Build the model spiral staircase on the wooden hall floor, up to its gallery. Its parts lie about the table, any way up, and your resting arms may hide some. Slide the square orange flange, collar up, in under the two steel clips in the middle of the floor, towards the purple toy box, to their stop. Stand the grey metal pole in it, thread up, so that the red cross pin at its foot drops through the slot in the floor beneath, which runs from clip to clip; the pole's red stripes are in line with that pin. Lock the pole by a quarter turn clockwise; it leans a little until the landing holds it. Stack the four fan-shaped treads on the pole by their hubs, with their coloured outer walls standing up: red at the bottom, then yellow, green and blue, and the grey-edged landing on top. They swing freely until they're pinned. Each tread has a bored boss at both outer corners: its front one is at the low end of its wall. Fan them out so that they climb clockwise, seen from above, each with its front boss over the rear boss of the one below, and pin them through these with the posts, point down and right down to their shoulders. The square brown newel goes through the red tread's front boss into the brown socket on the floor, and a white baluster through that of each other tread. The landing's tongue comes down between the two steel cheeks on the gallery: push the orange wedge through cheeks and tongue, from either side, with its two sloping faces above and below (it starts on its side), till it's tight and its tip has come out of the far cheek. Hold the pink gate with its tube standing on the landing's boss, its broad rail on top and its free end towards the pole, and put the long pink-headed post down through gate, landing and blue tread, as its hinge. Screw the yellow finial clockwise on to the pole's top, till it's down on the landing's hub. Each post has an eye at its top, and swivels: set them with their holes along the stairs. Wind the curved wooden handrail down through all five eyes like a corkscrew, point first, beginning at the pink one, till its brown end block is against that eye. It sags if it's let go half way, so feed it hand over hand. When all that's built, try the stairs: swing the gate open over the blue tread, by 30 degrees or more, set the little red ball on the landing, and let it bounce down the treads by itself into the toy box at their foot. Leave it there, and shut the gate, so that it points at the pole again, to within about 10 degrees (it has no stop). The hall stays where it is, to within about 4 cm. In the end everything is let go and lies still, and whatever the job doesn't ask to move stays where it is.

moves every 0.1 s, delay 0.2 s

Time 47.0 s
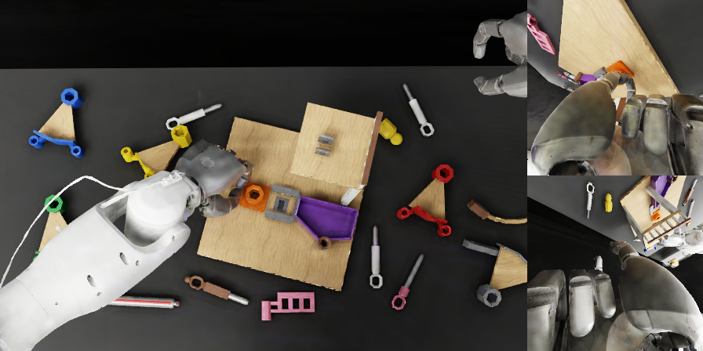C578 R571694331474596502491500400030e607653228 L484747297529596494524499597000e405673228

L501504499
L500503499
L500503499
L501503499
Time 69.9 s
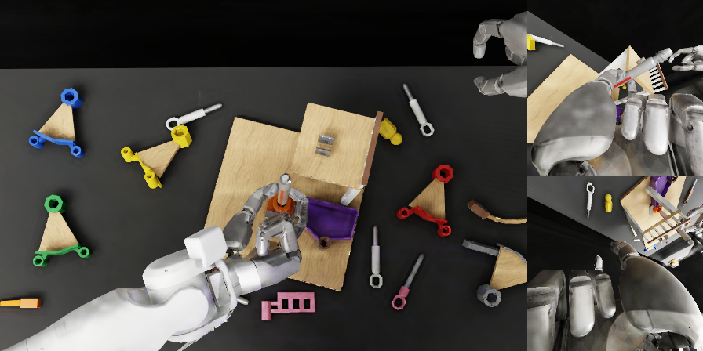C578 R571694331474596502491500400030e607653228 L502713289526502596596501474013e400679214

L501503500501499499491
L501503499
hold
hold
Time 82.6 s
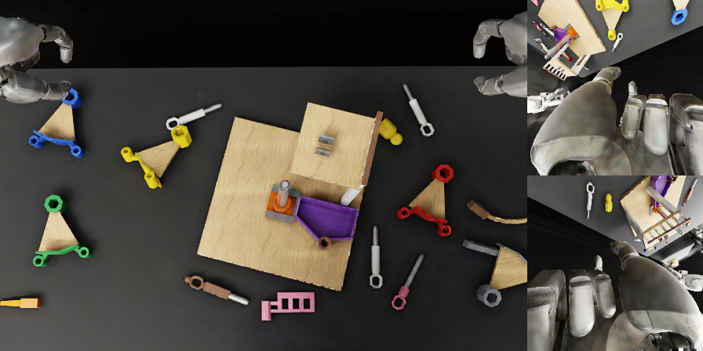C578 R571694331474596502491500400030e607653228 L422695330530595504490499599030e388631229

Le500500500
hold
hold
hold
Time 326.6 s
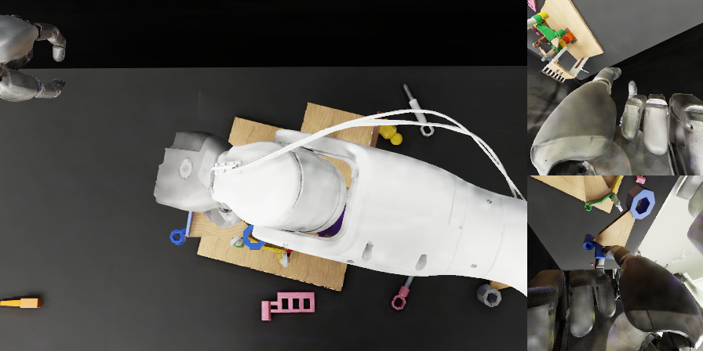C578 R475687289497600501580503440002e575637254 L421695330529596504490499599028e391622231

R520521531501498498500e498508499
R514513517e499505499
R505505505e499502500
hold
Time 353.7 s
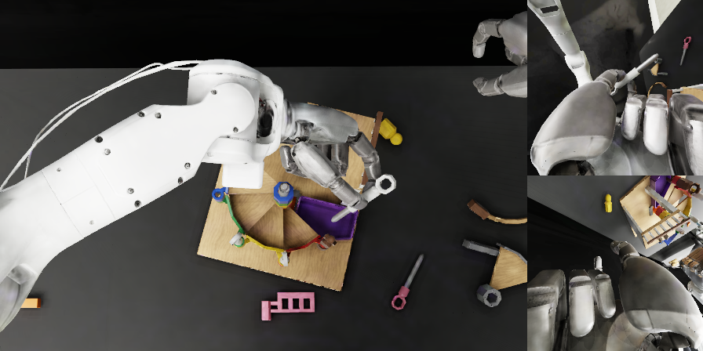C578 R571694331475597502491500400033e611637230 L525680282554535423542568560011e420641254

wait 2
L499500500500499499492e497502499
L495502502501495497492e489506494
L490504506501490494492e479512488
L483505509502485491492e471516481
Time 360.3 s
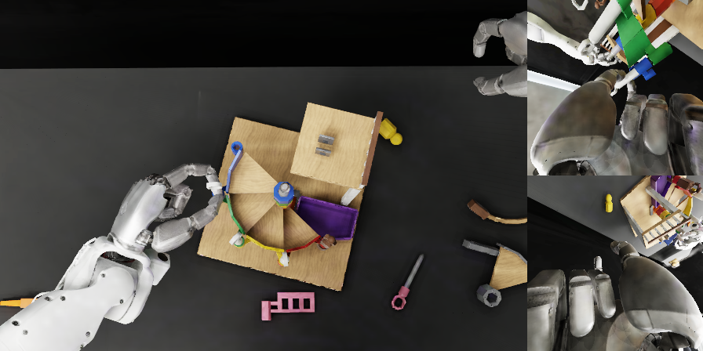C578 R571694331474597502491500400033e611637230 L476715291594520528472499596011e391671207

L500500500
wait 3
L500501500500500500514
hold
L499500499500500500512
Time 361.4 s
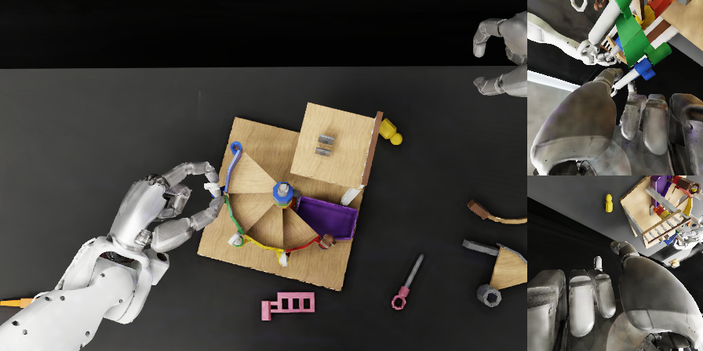C578 R571694331474597502491500400033e611637230 L476715290594520528472500596024e391671206

L488497497e496498490
L487497497e496498489
L481491494
L473481493
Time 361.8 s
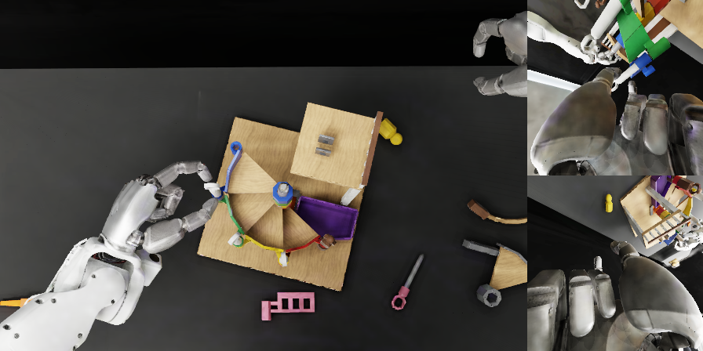C578 R571694331474597502491500400033e611637230 L471713289594520527472500596026e388668203

L478477494
L486476496
L492487498
L497498500
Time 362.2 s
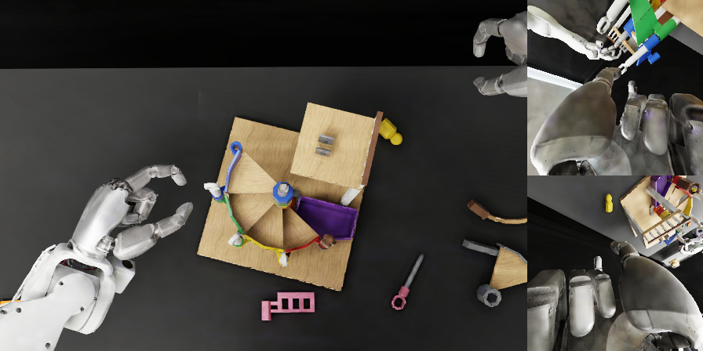C578 R571694331474597502491500400033e611637230 L463705287594520527472500596026e384662200

hold
hold
R501503499e501502499
R504511495501499501500e503505495
R508521490503499502500e507509489
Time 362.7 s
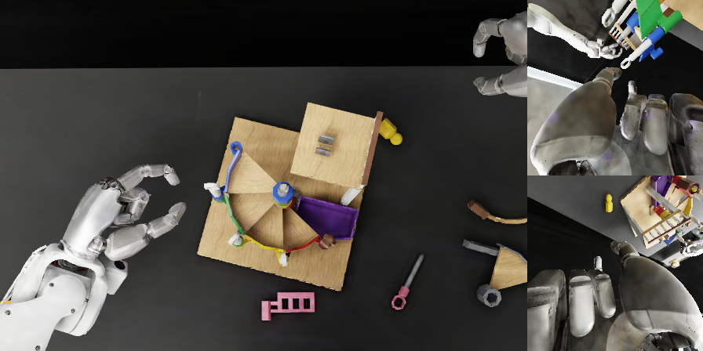C578 R571695331474597502491500400033e611638229 L462704287594520528472500596026e383660200

R513530483504498502500e510513483
R517537476505497502500e511515478
R520541469506497502500e513515474
R521543461506496501500e513513470
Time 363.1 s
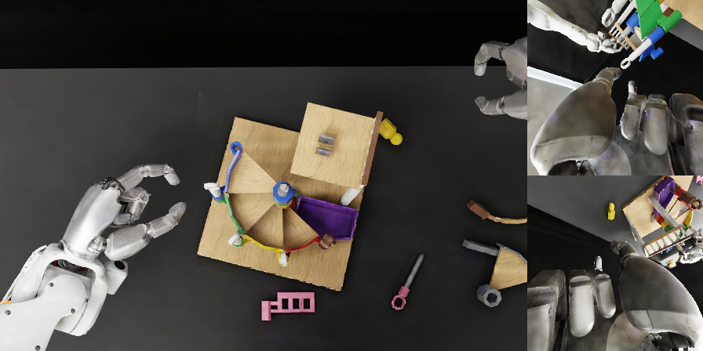C578 R577709322471595509495508400033e615643221 L462704287594520528472500596026e383660200

R522542454506494500500e513510467
R522539447507492499500e513506465
R521535441507490498500e512501464
R518530437506488498500e511496466
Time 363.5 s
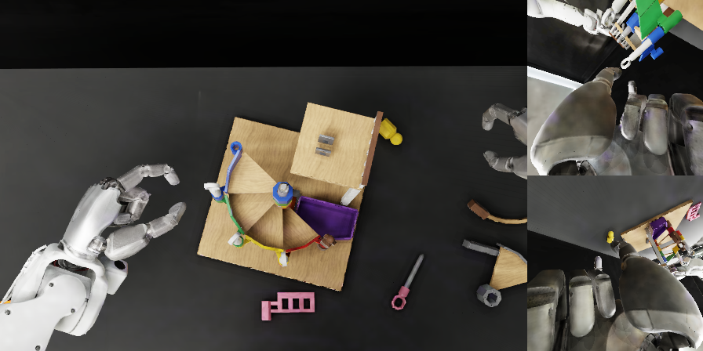C578 R585726301469594517506519402033e620646207 L462704287594520528472500596026e383660200

R515524434506487497500e510492468
R512518434505486497500e509488471
R510513436504486498500e507486476
R507508442503486498500e505485481
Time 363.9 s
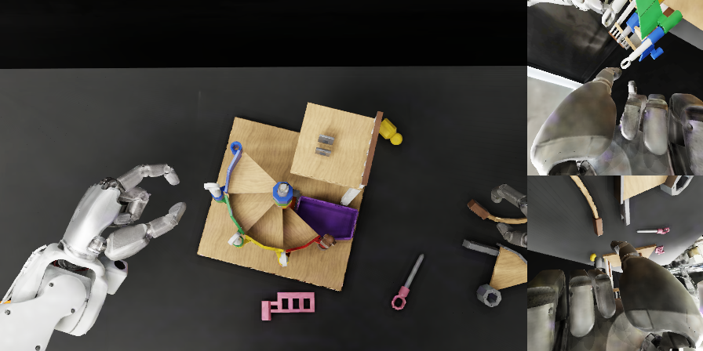C578 R590734277469593519525527407033e624644196 L462704287594520528472500596026e383660200

R504505448502487499500e504485486
R503502457502489499500e503487490
R502500469501492499500e502490493
R501500482500495500500e501495496
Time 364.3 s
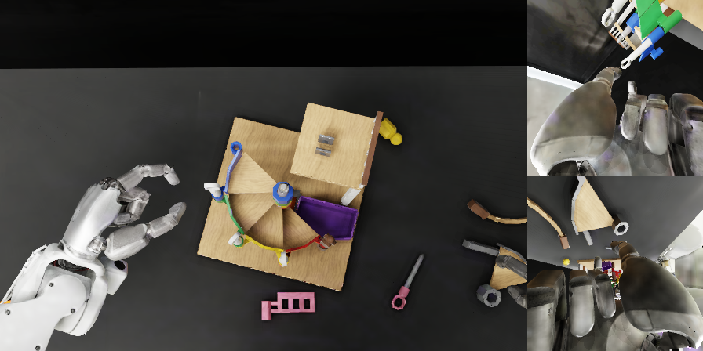C578 R592736254467593517543531415033e626639189 L462704287594520528472500596026e383660200

R501500493e500499498
hold
hold
hold
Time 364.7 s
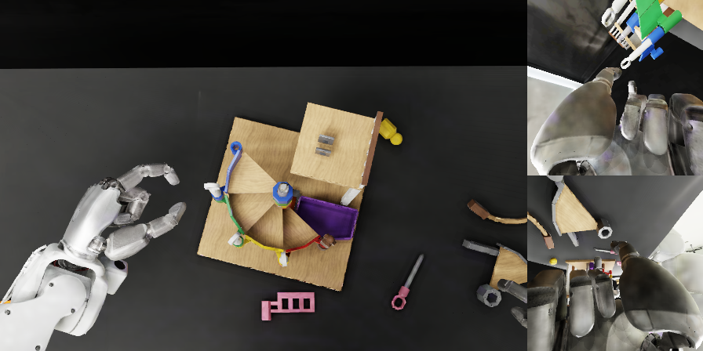C578 R592736250466593516547531417033e626637188 L462704287594520528472500596026e383660200

hold
R501510500e499507503
R500527500e496520509
R497527502e495522512
R497511503e497510506
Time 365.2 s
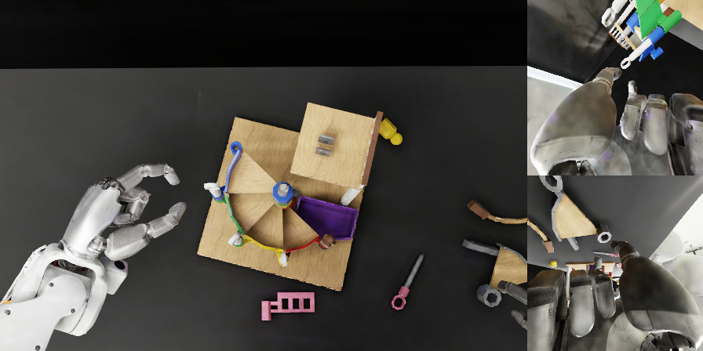C578 R593742249467593515547530417033e626639189 L462704287594520528472500596026e383660200

R499501503
hold
hold
hold
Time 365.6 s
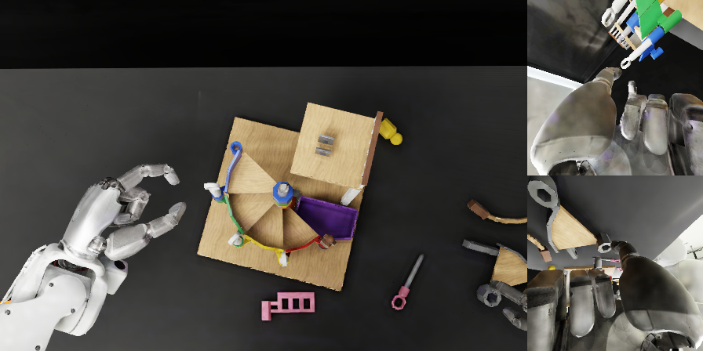C578 R592745250467593516547531417033e625644191 L462704287594520528472500596026e383660200

R499501500500500500518
R499503501500500500518
R499504501500500500508
R499502500
R499502500500500500496
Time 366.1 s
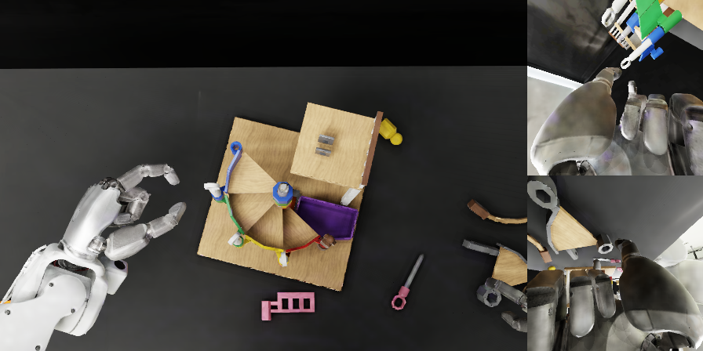C578 R592746250467593516547531417049e624644191 L462704287594520528472500596026e383660200

R499503501
R499504501
R499504501
R499503500
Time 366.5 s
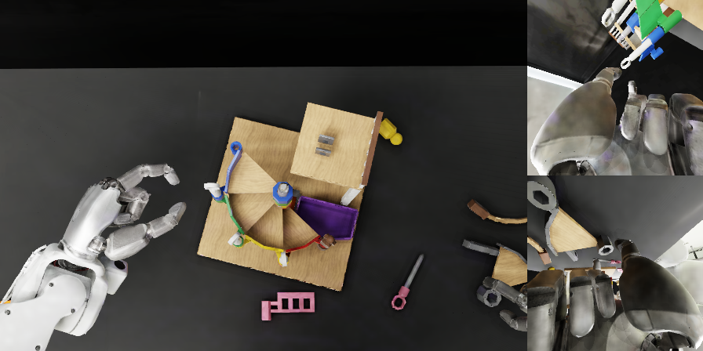C578 R592747250467593516547531417048e624646192 L462704287594520528472500596026e383660200

R499503500501500500495
R499503501501500500495
R498503501
R498503500
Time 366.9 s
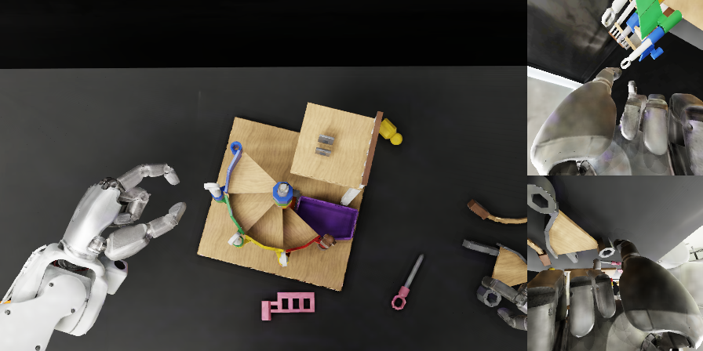C578 R591748251467593517547531417042e624647192 L462704287594520528472500596026e383660200

R499504500
R499502500
R499502500
R499503501
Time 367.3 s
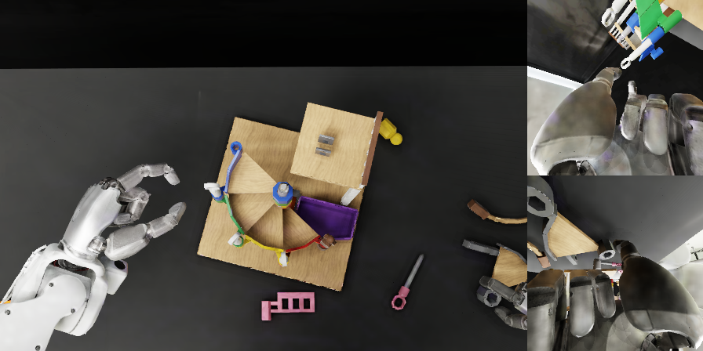C578 R591750251467593517547532417042e623648192 L462704287594520528472500596026e383660200

R498503501
R499503500
R499503500
R498503500
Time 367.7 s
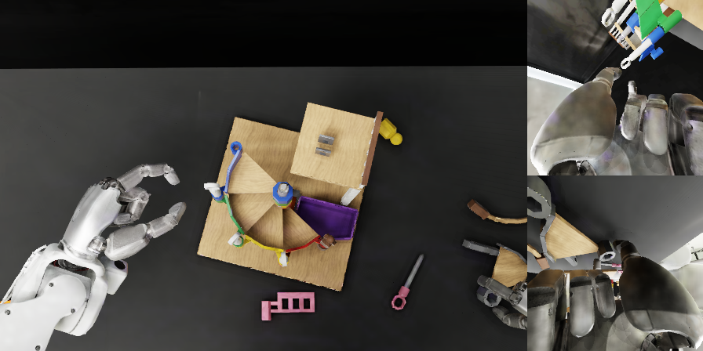C578 R590751251467593517546531417042e623649193 L462704287594520528472500596026e383660200

R499503500
hold
R499501500
hold
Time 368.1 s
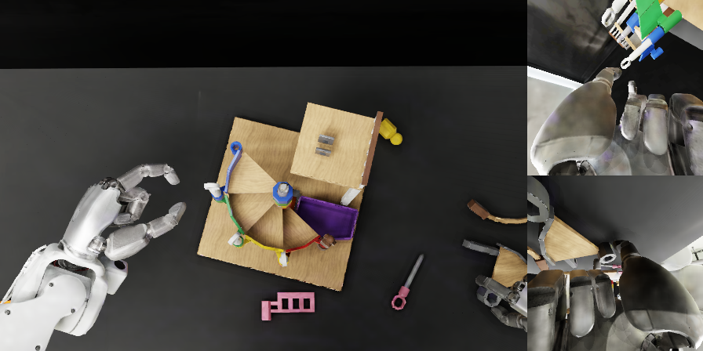C578 R590752251467593517546532417042e623650193 L462704287594520528472500596026e383660200

hold
hold
hold
R500500500500500500460
R500500500500500500460
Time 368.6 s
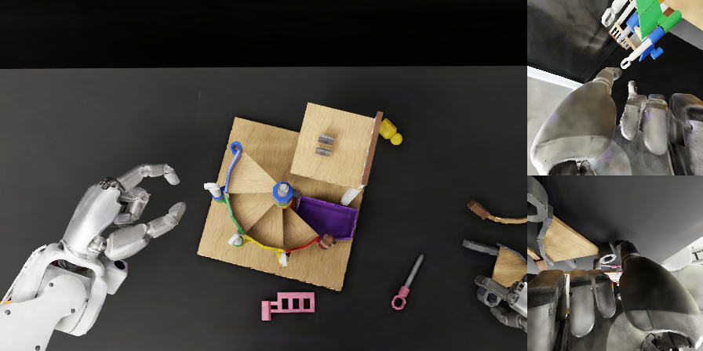C578 R590752251467593517547532417042e623650193 L462704287594520528472500596026e383660200

R500500500500500500475
R500500500500500500475
R500500500500500500475
hold
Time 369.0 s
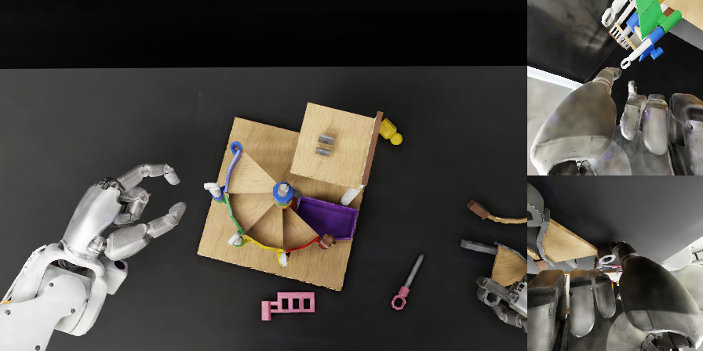C578 R590752251466593516547531417029e623648192 L462704287594520528472500596026e383660200

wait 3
R500494500
R500487500
R502469500
R502454501
R504460502
R503471501
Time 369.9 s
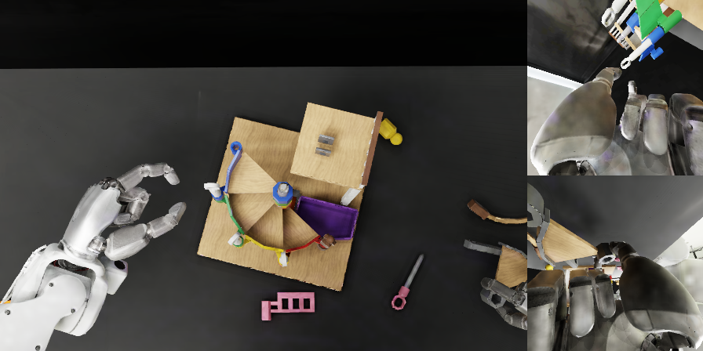C578 R589740251466593516547531417029e625641190 L462704287594520528472500596027e383660200

R501485500
R501496500
hold
hold
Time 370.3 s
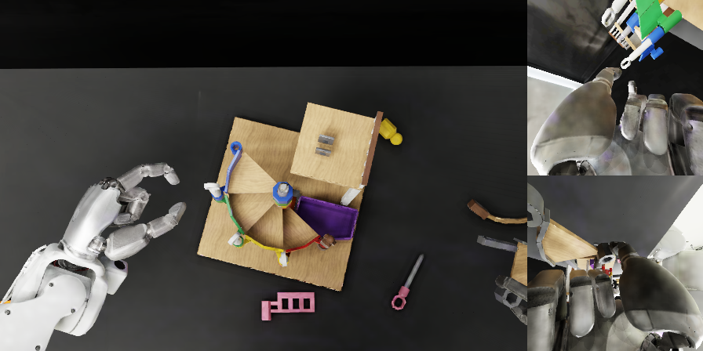C578 R590732251467593516547531417029e626633188 L462704287594520528472500596027e383660200

hold
R497498502500500501490e500501500
R490495507500502504490e500502502
R480491513501504508490e499504503
R470483520503505512490e499506505
R463477524503506515490e499507506
